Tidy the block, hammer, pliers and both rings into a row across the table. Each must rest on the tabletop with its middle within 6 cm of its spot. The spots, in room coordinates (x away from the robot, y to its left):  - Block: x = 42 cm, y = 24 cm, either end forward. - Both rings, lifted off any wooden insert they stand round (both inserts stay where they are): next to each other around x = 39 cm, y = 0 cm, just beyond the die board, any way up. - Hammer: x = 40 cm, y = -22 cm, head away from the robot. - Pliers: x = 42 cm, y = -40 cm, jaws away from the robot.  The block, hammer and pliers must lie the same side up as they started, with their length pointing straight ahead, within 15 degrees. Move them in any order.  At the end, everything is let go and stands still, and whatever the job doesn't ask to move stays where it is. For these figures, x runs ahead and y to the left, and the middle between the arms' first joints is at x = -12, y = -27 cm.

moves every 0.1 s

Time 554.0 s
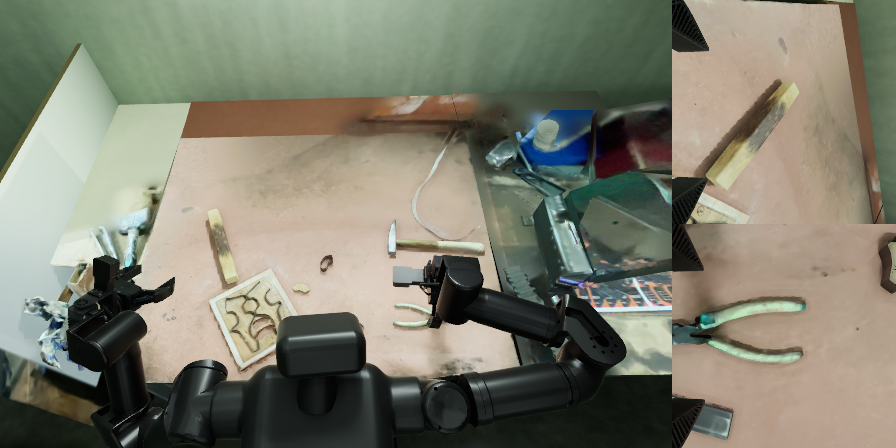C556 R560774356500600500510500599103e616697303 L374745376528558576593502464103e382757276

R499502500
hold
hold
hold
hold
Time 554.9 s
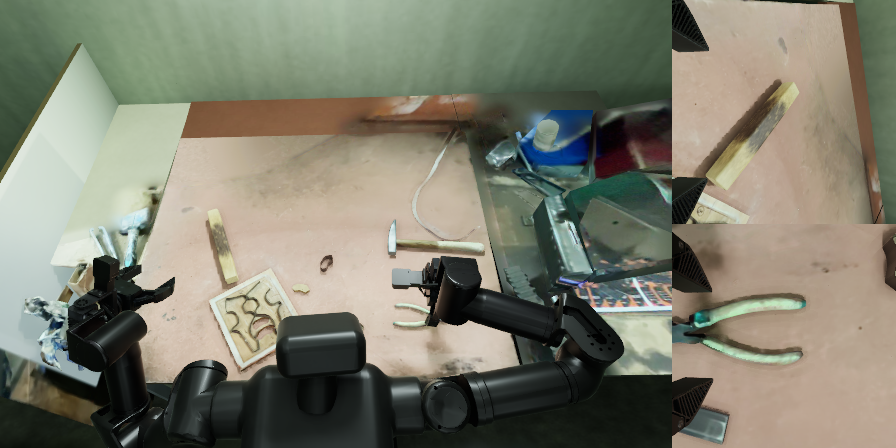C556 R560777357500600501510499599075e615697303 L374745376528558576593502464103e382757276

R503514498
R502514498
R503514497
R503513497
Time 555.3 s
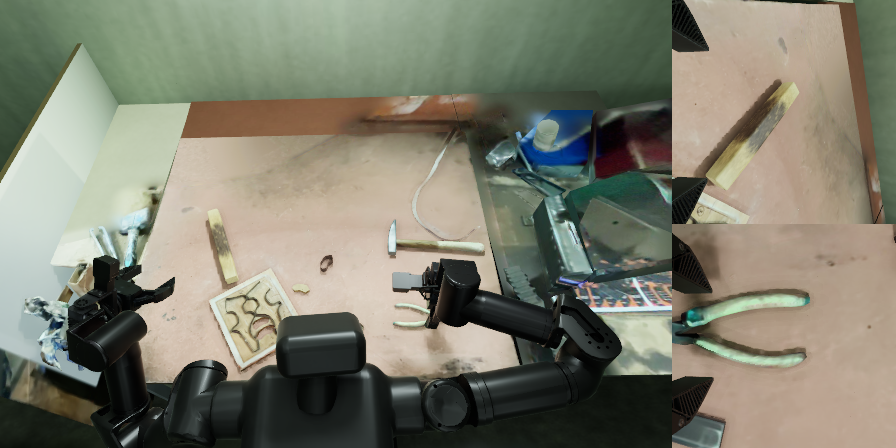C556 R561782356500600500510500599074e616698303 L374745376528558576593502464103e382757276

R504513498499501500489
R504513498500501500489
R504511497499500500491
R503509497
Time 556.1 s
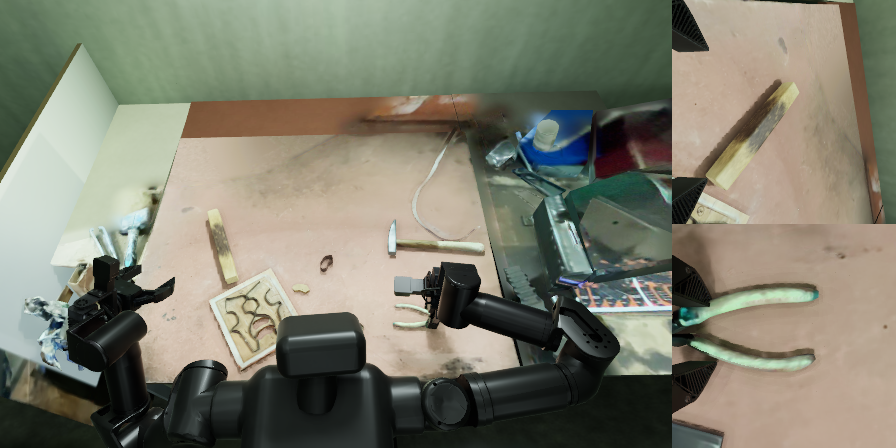C556 R563787356499600500511500599048e616700302 L374745376528558576593502464103e382757276

R500500500500500500460
R500500499500500500460
R500496499
R500491500
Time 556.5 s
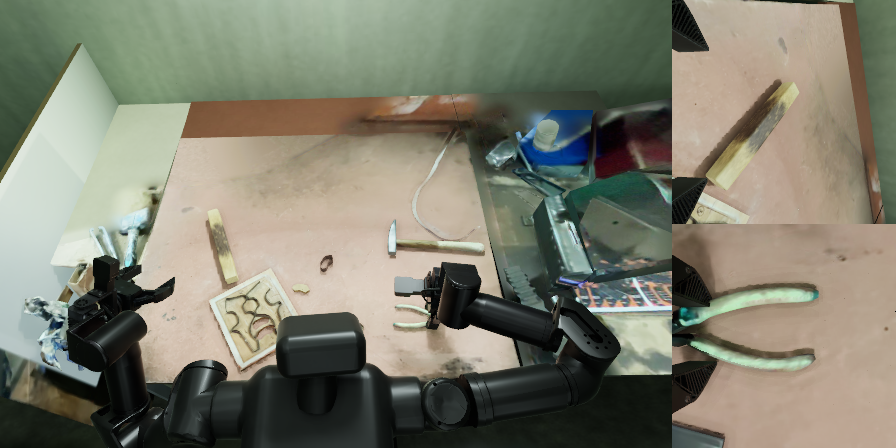C556 R563787355499600499511501599048e616700302 L374745376528558576593502464103e382757276

R500486501
R500484503
R500484503
R500483503
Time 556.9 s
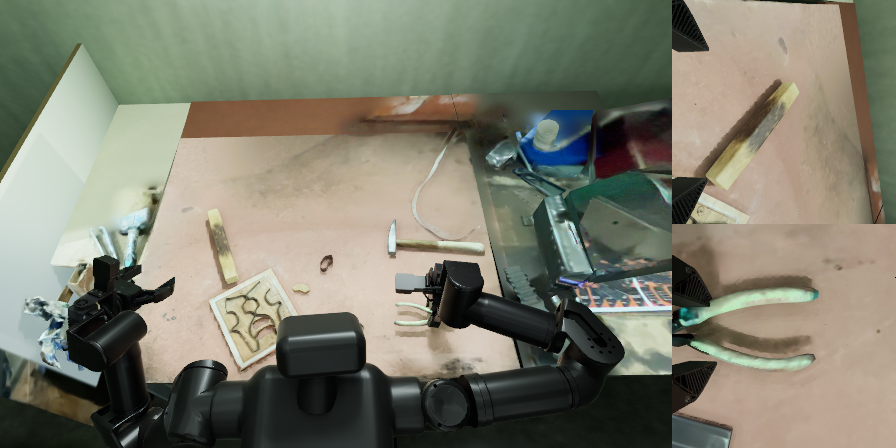C556 R563781355499600499511501599048e616699301 L374745376528558576593502464103e382757276

R499483503
R499483503
R500484503
R500484503
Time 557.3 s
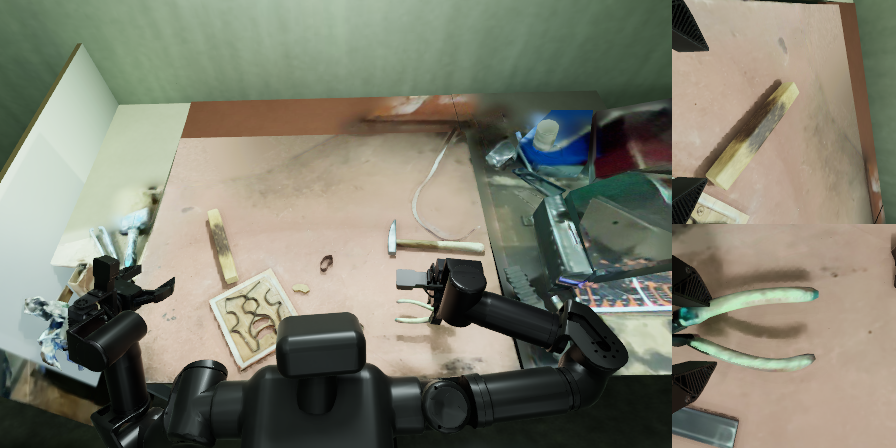C556 R563776355499600499511501599048e616698300 L374745376528558576593502464103e382757276

R500489503
R500495503
R500498501
hold
R500499501
R500499502
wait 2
R499499502e499499503
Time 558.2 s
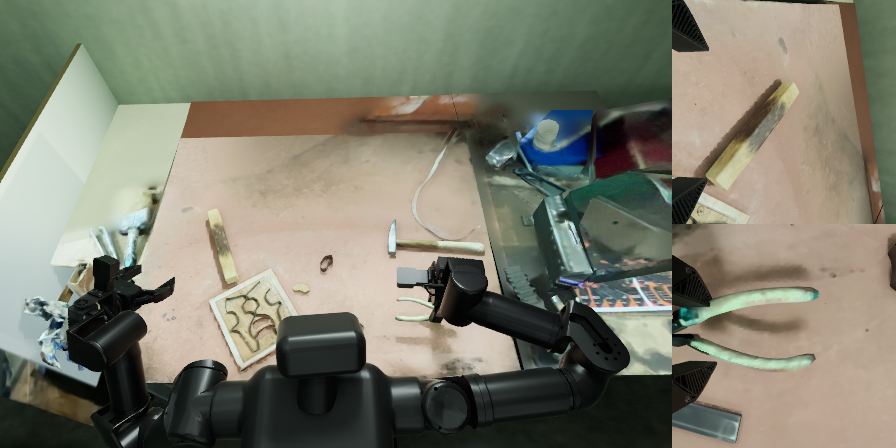C556 R563774356499600500511500599048e616697300 L374745376528558576593502464103e382757276

R498500505500498500490e499499505
R497501510500497500490e498499507
R497501515501495500490e497498510
R495502520501493500490e496498513
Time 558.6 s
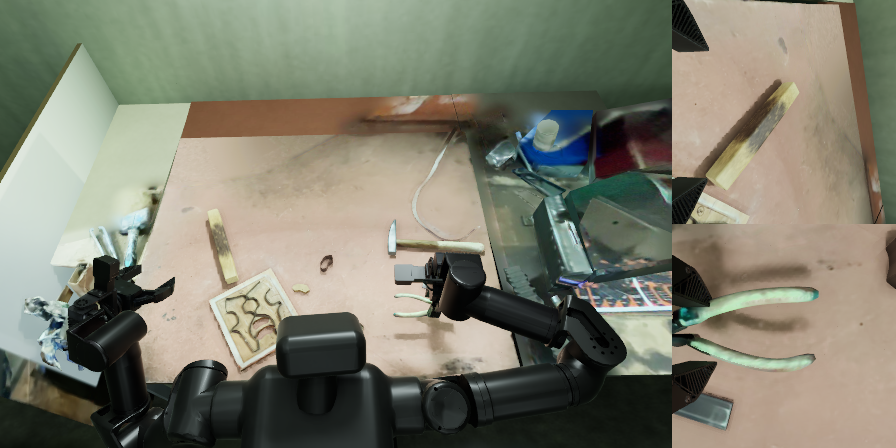C556 R561774360499600501505499600048e616697303 L374745376528558576593502464103e382757276

R493502525501492500490e494497516
R491502528501491500490e493497519
R490502531501490501490e492497520
R489502534501489501490e491497522
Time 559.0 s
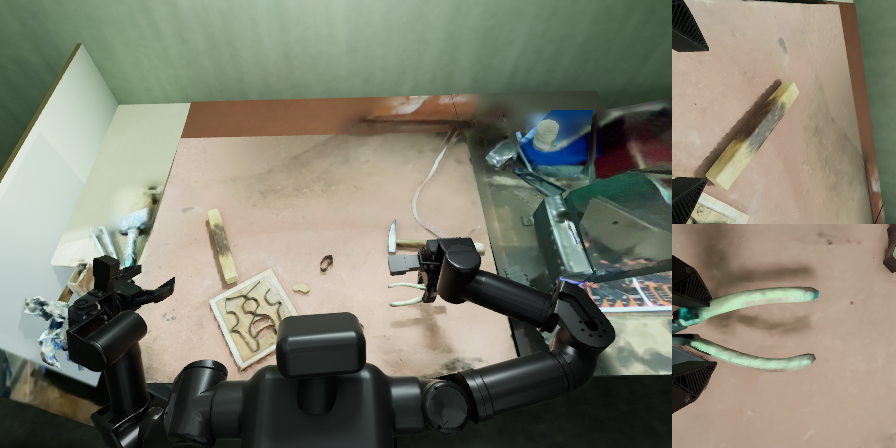C556 R558774372498600503491497600048e613695310 L374745376528558576593502464103e382757276

R488502536502488500490e489496524
R486503537502486500490e487496525
R485503538501485500490e485497526
R485503538501485500490e483497527
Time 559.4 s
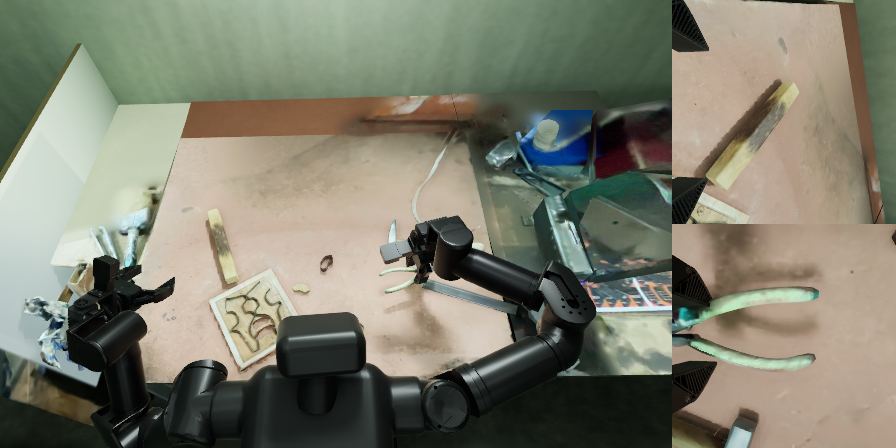C556 R553774385497600505473494596048e609694319 L374745376528558576593502464103e382757276

R483503537502484500490e481497527
R482503536502483500490e480498527
R481503534501483499490e477499527
R480503532501482499490e475499527
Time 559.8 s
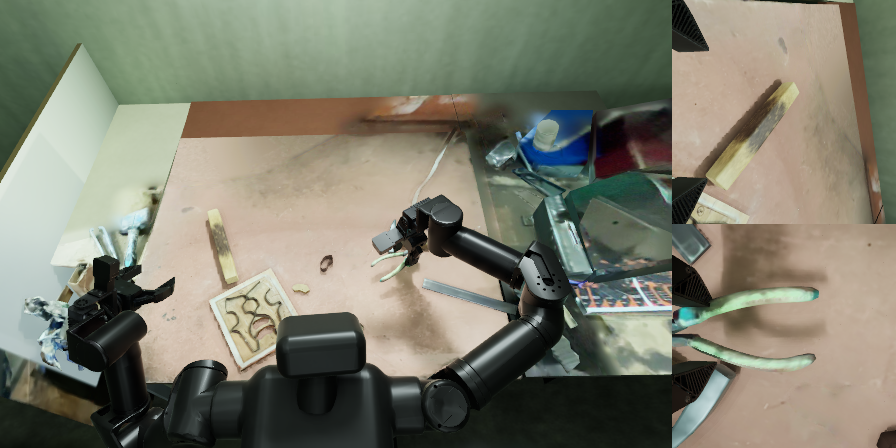C556 R544775402496600507447492584048e600693331 L374745376528558576593502464103e382757276

R479502530501481499490e474499526
R480502527501482499490e473500525
R480503524501482499490e472501523
R479502521500482499490e470501522
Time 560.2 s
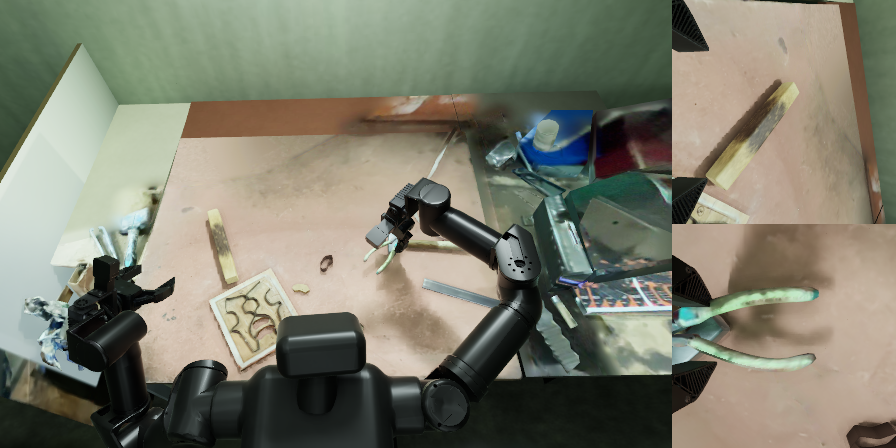C556 R536775412495600507426491566048e589693341 L374745376528558576593502464103e382757276

R480502518500482498490e469502521
R481502515500482498490e469502519
R482501511499482499490e470503517
R483501509499483499490e470503515
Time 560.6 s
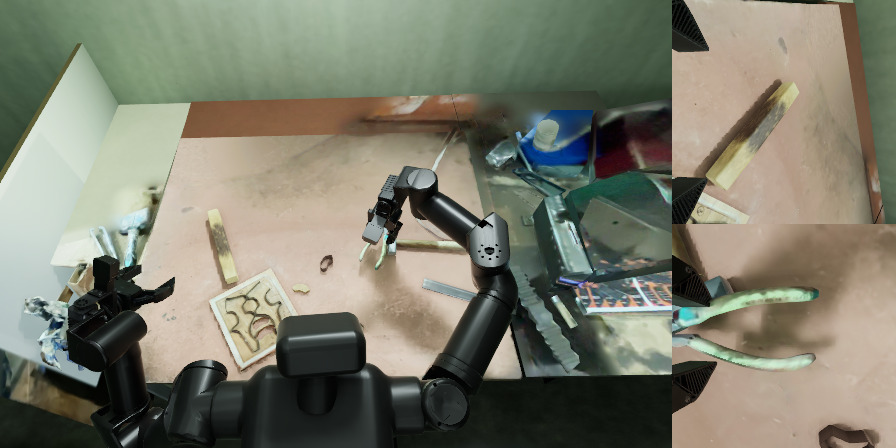C556 R529775417495600505412493547048e578693348 L374745376528558576593502464103e382757276

R485501506500484498490e471503513
R485500503499485498490e471502511
R487500501499485498490e471503510
R488500500499486498490e473504508
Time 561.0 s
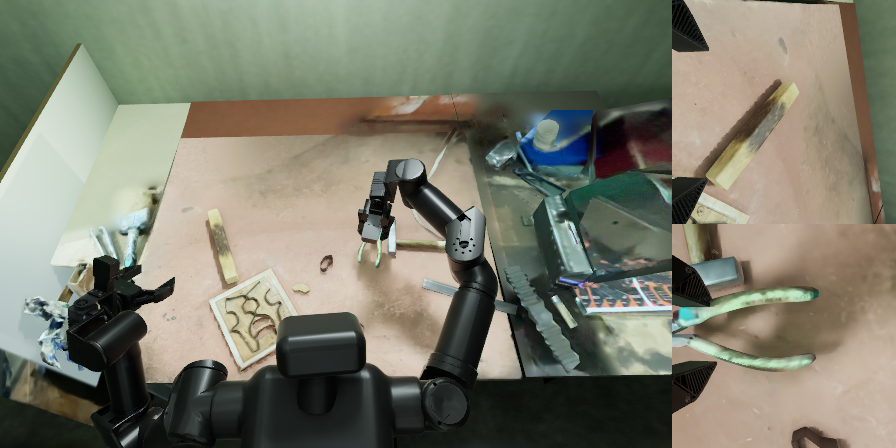C556 R523775418497600504403497523048e566694353 L374745376528558576593502464103e382757276

R489500498498488498490e475504507
R490499497498489499490e476503506
R492499496499490499490e480503504
R495500496499491499490e484503503
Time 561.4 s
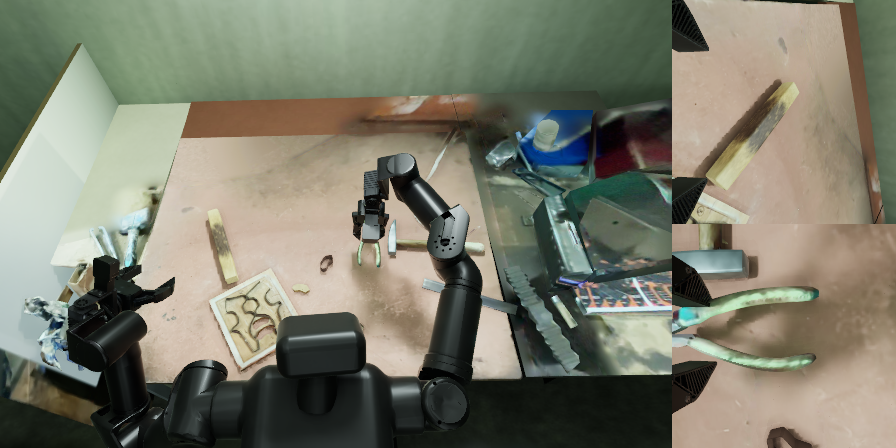C556 R519774417499600501400499507048e557695355 L374745376528558576593502464103e382757276

R494500496498492499490e484503503
R495500497499495499490e486502502
R497500497499497500490e493501501
R499500498499498500490e496501500
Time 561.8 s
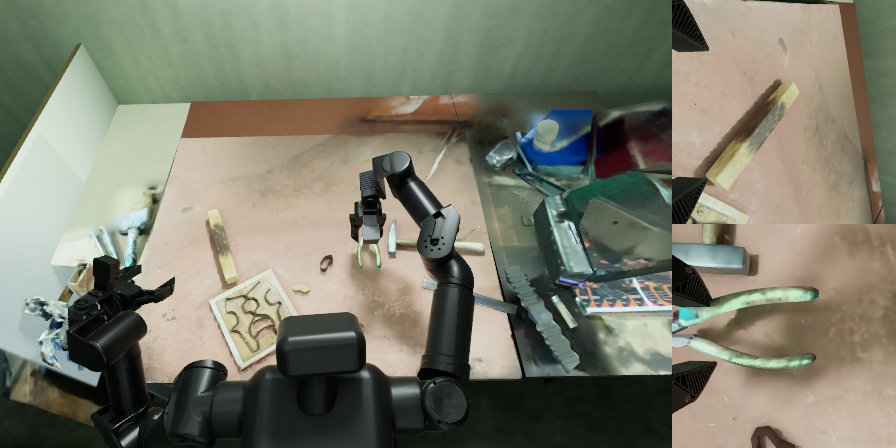C556 R518774416500600500400500499048e553696356 L374745376528558576593502464103e382757276

Re497501500
hold
hold
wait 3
R500506500
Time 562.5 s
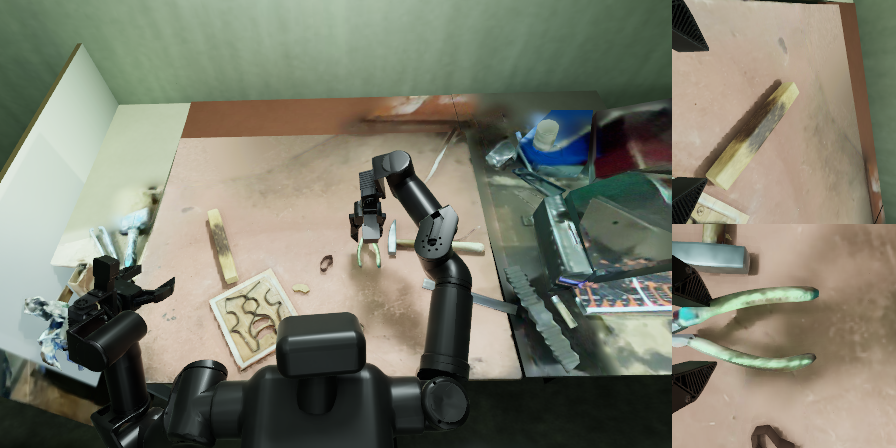C556 R518774416500600500400500499048e552697356 L374745376528558576593502464103e382757276

R500511500
R500515499
R500515500
R499515500
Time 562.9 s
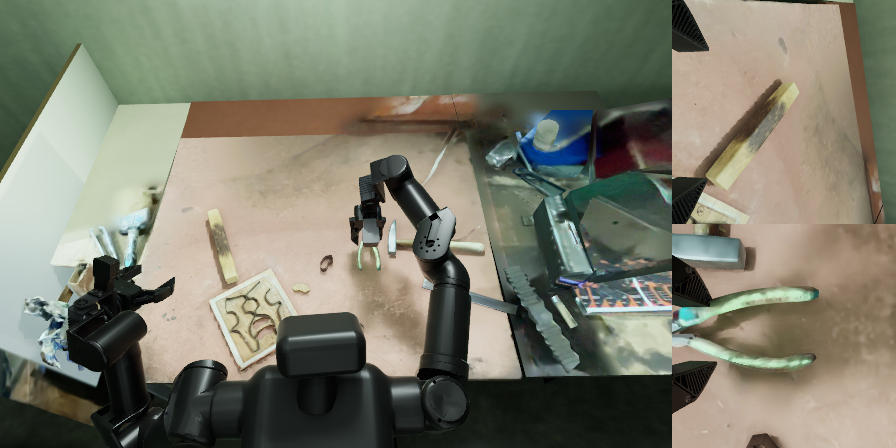C556 R518779416500600500400500499048e551699356 L374745376528558576593502464103e382757276

R499515499
R499515499
R500515499
R500512500
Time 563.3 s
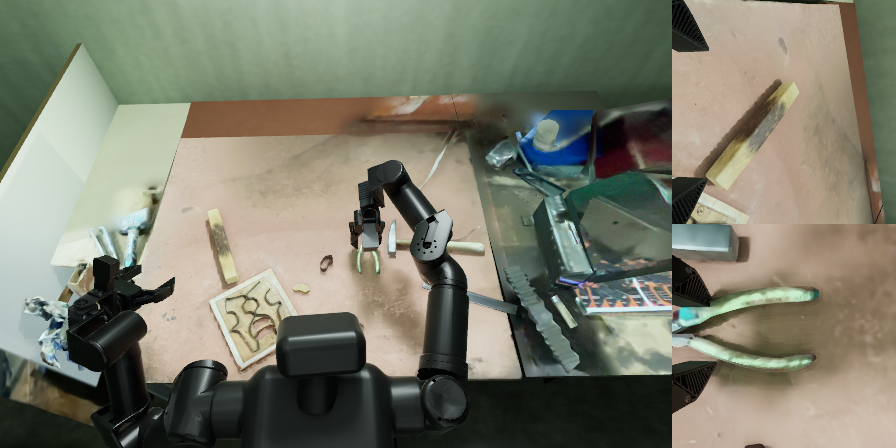C556 R518785416500600499400500499048e550701357 L374745376528558576593502464103e382757276

R500510500
R499506500501500500515
R499502500501500500515
R500499500500499500513e499502500
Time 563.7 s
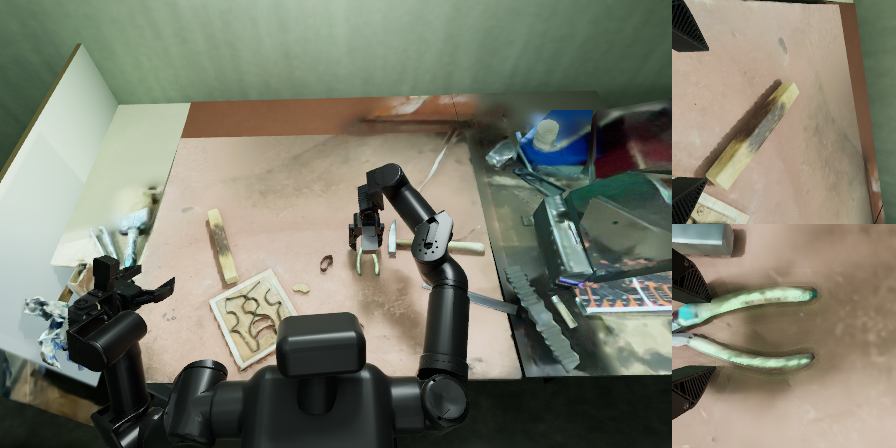C556 R518787416500600500400500499058e551702356 L374745376528558576593502464103e382757276

R501499501500500500506e496503500
hold
hold
hold
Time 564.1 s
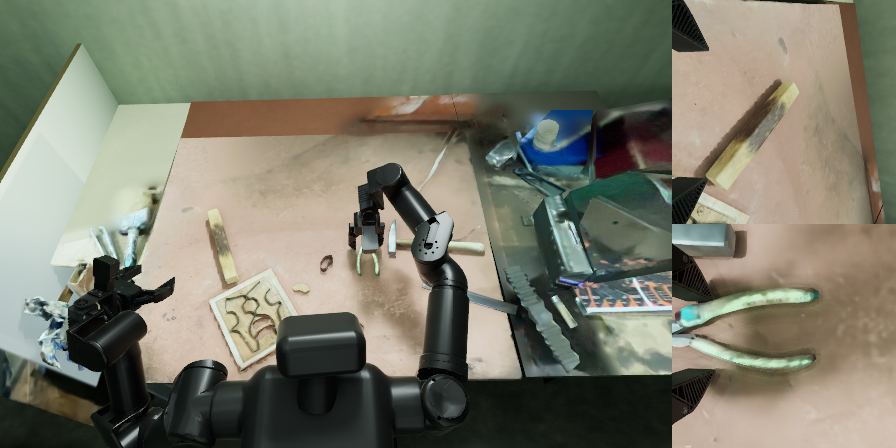C556 R518787416500600500400500499061e551702356 L374745376528558576593502464103e382757276

hold
R500496500
R500492500
R500487501
R500485502
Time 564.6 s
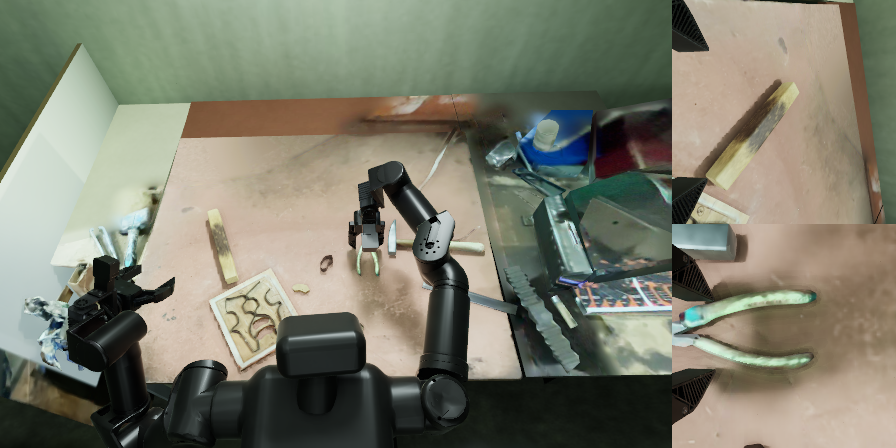C556 R518784416500600499400500499061e551701356 L374745376528558576593502464103e382757276

R500485502
R500485501
R500485501
R501485501
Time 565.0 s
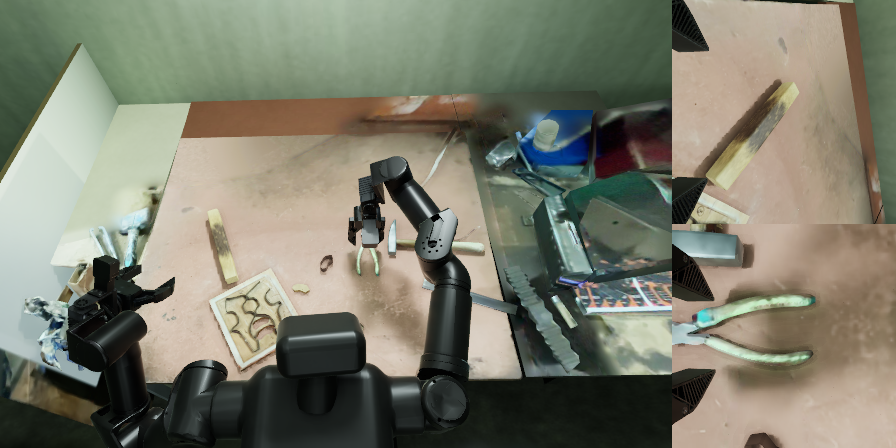C556 R517779416500600499400500499061e552699356 L374745376528558576593502464103e382757276

R501486501
R501486501
R500491501
R501496501
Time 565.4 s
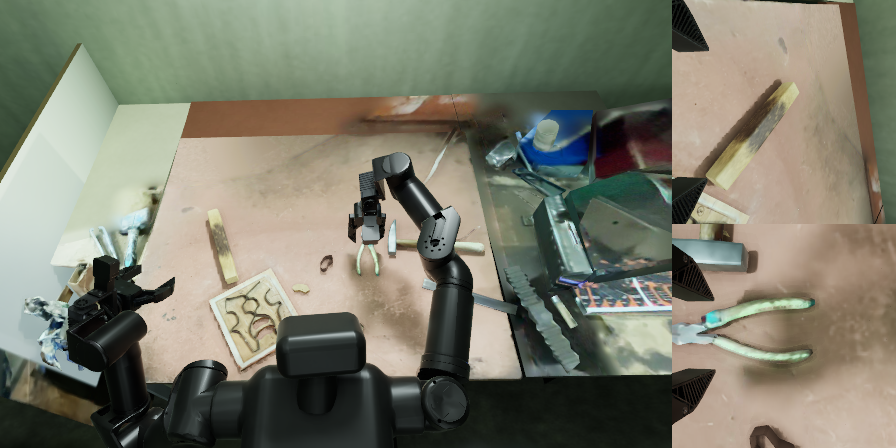C556 R517775416500600500400500499061e553697356 L374745376528558576593502464103e382757276

hold
hold
L499500501500500501500e499499500
L495501502499501504500e495495499
L490502505497503509500e488490498
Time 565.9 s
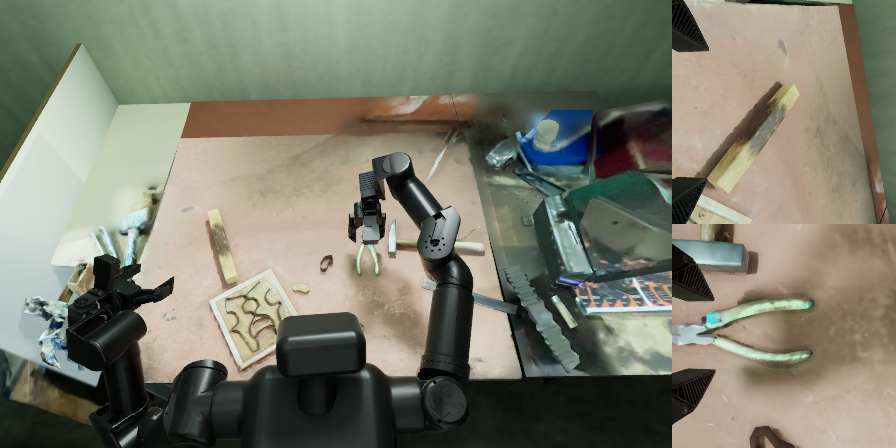C556 R517775416500600500400500499061e553697356 L372745377527560576593505463103e380756276

L485504508495504514500e482483498
L481504511494506518500e478478497
L478503514494507522500e475472497
L475502517493509525500e472466498
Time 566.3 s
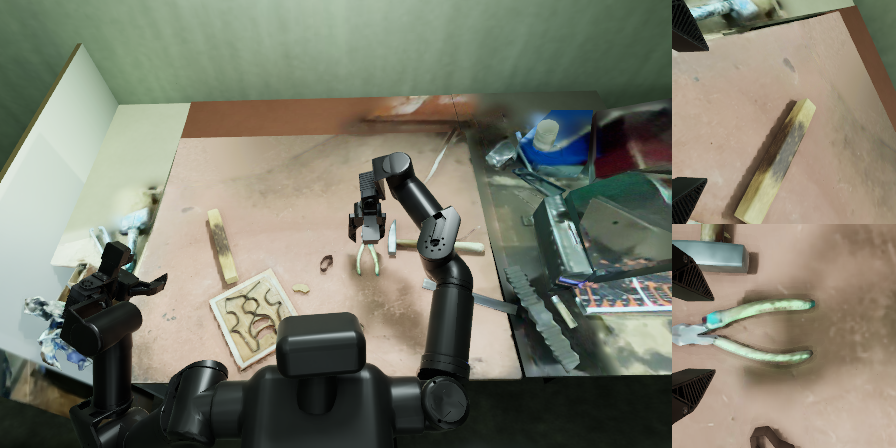C556 R518775416500600500400500499061e553697356 L364746382515570570585527454103e372747276

L476502520492511527500e471460501
L477501524492513529500e471454504
L480501527491516530500e472449507
L483501530491518530500e475444512
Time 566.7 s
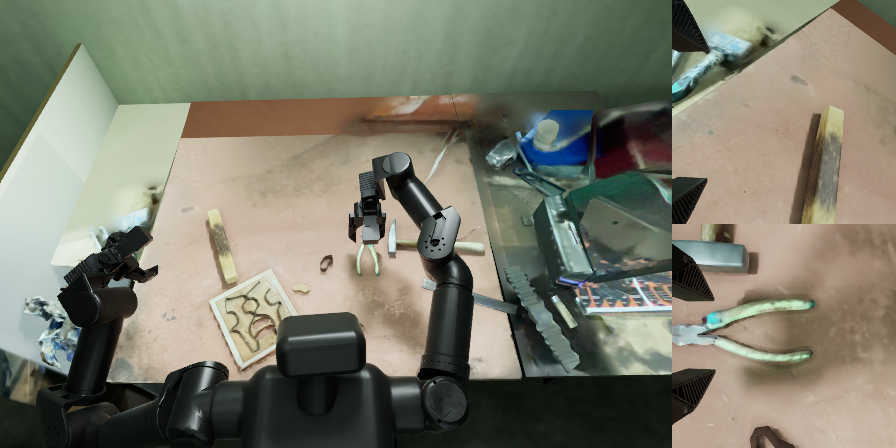C556 R518774416500600500400500499061e553697356 L357746391500578563562550439103e362732277

L488502534491520530500e479441517
L494504535491522530500e484438522
L501507536490524529500e489437527
L508511535489526527500e496437532
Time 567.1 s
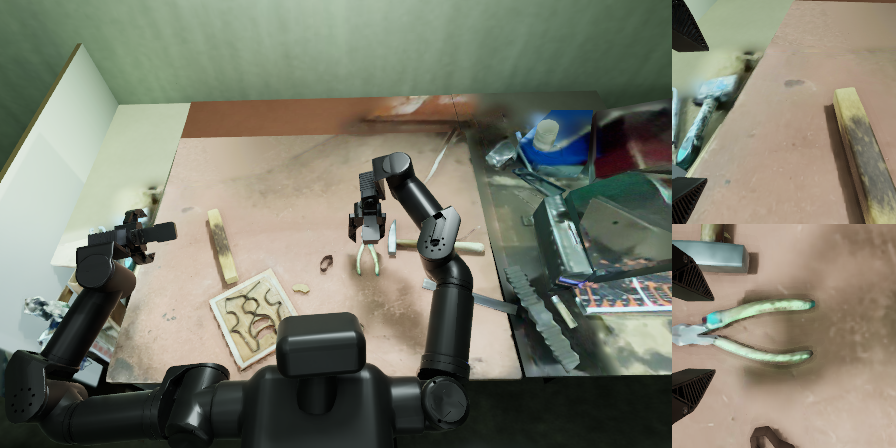C556 R518774416500600500400500499061e553697356 L356746408484580557509559420103e356705287

L513514532489527525500e503439536
L521520529489528522500e510443540
L523522524488528520500e516447542
L526520522488528518500e523451545
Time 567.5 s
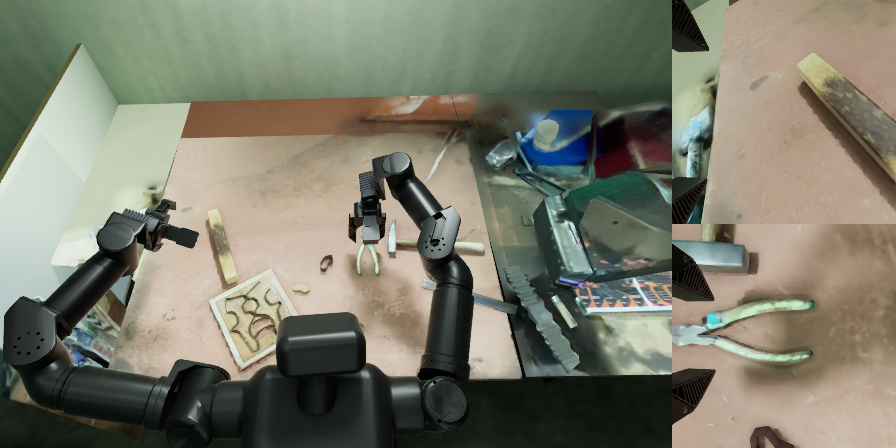C556 R518774416500600500400500499061e553697356 L366753420483583553460544419103e360683302

L530525515487527515500e528457546
L532527509486526513500e533463545
L532526505486525511500e536469544
L533524501487523509500e538475542
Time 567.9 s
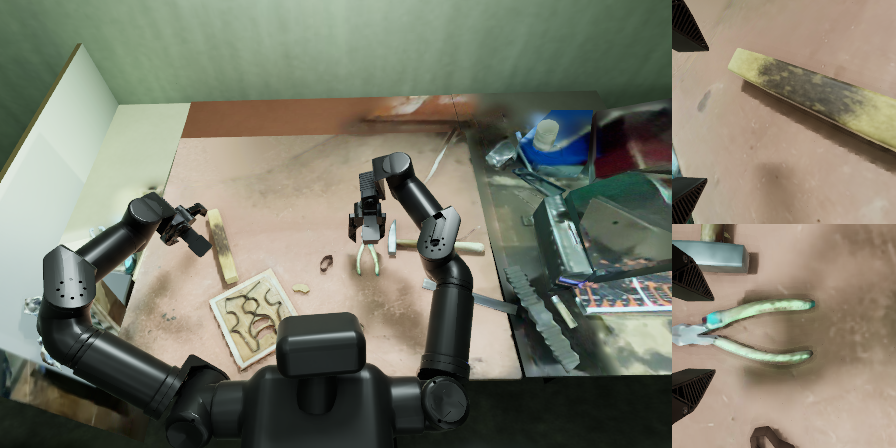C556 R518774416500600500400500499061e553697356 L379762423487588545430524433103e371670317

L532523497487520507500e539481538
L531520494487518506500e538486535
L528518493488517505500e537490530
L526515492490515504500e534493526
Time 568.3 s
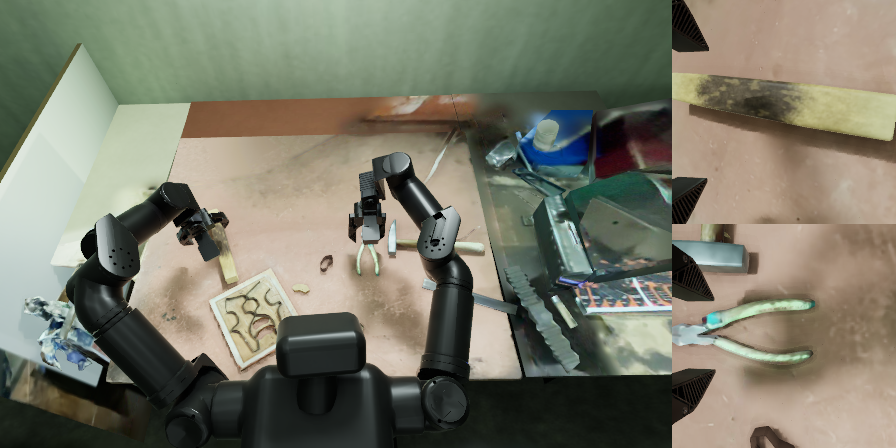C556 R518774416500600500400500499061e553697356 L392770420491594533413508452103e386664330

L522512492492511504500e529496521
L518510493493509503500e524498516
L514507495494507501500e518500512
L507504497497503501500e511501507
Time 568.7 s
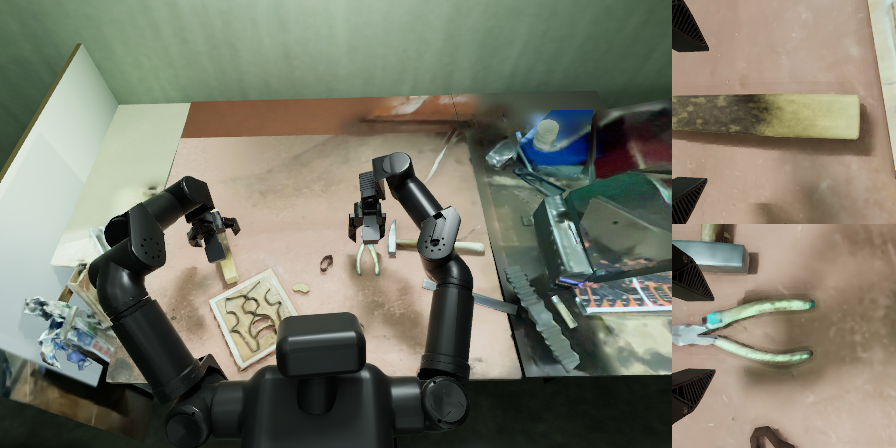C556 R518774416500600500400500499061e553697356 L400774417491597524407501464103e396663337

L502502499e504500503
hold
hold
hold
hold
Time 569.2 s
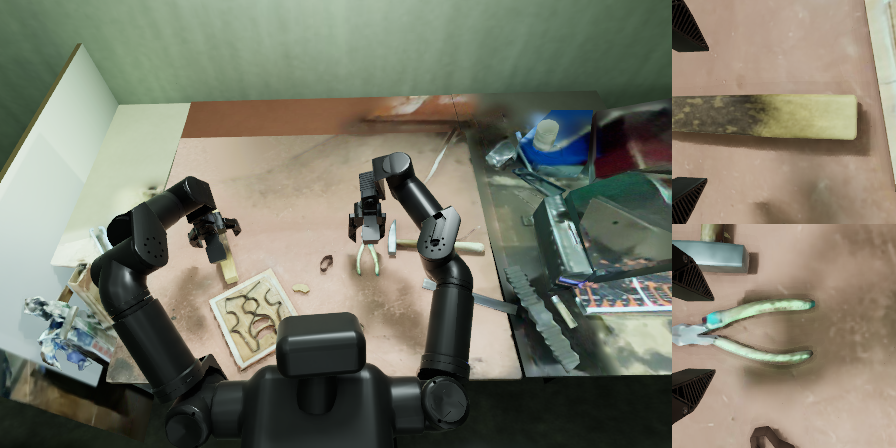C556 R518774416500600500400500499061e553697356 L400774417491597523407500464103e397663337

L500504501500500500466
L500509502500500500466
L499513502500500500470
L499513501499501500484
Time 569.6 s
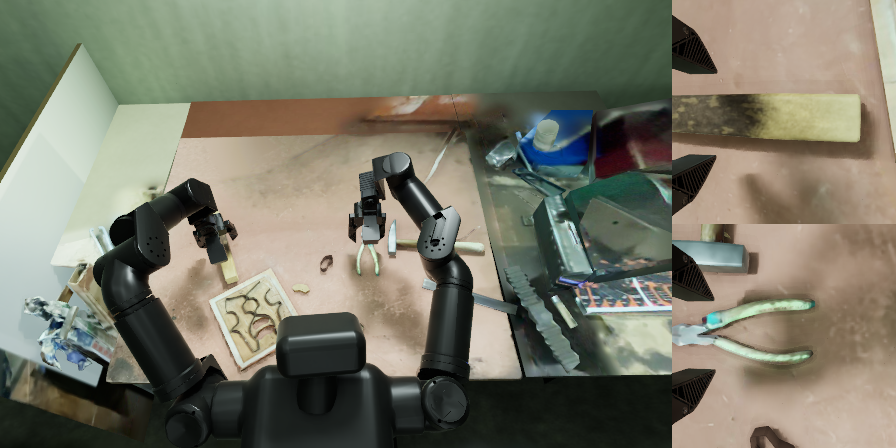C556 R518774416500600500400500499061e553697356 L400777418491597524407500464073e397664338

L499513501
L500513502
L500514502500500500487
L500513502500500500487
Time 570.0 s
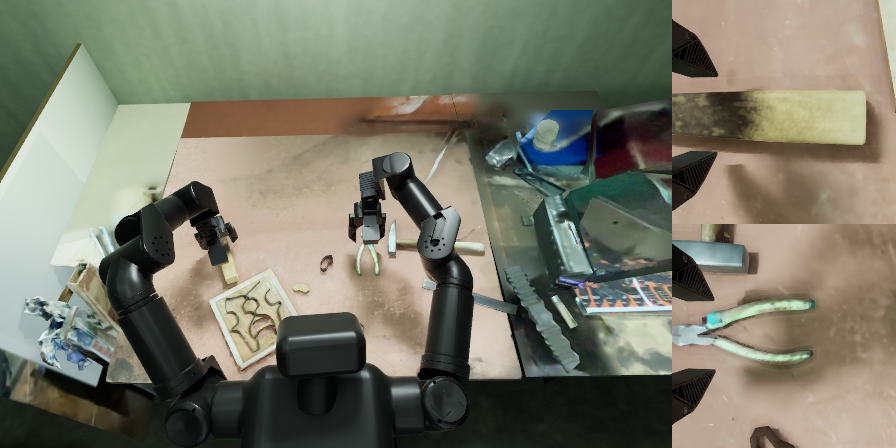C556 R518774416500600500400500499061e553697356 L399781419491597523407500464068e397667340

L500511500500500500489
L500509501500500500495
L500505500500500500460
L500502500500501500460
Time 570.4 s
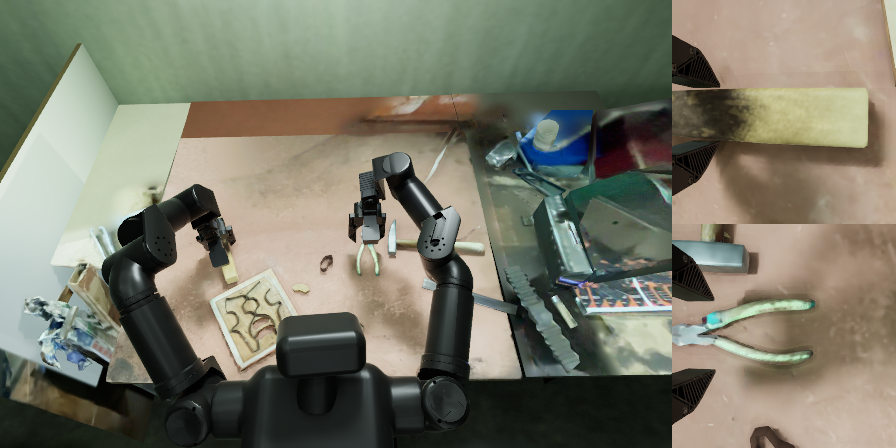C556 R518774416500600500400500499061e553697356 L399784419491597523407500464044e397669341

L501501500500501500460
L500501500500500500461
L500501500500500500461
L500501500500500500460
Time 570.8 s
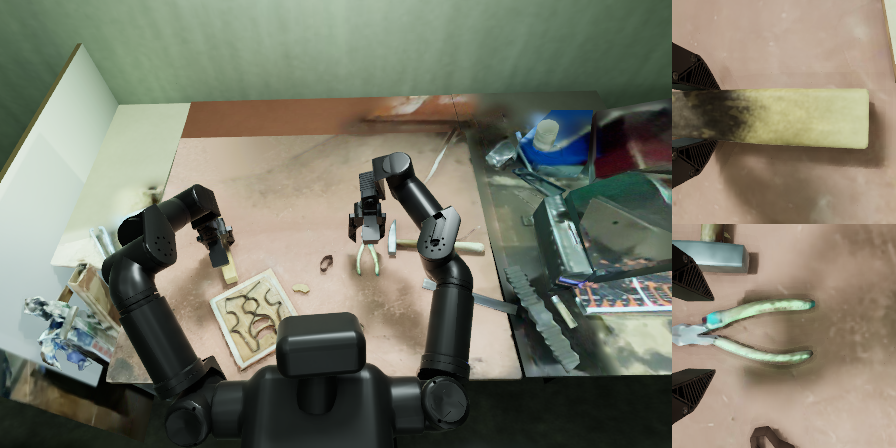C556 R518774416500600500400500499061e553697356 L399784419491597524407500464040e397669341

L500496500
L500491500
L501486500
L500483502
L499482502
